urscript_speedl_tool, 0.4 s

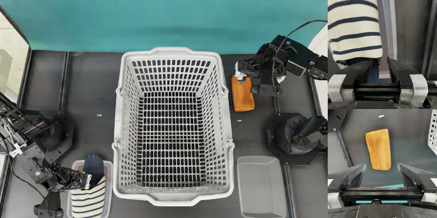R 311 784 398, 0 100 -3, -99 0 11, 62. L -306 914 74, 10 100 -1, -99 10 13, 29. Camera 953, 0 94 35, 100 0 0

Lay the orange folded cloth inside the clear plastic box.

speedl(in_tool([-0.114, 0.022, -0.008, 0.01, 0.04, -0.23]), a=5) # right
rq_move(1) # right
speedl(in_tool([-0.007, -0.004, -0.088, 0.00, 0.00, 0.00]), a=5) # left
rq_move(122) # left
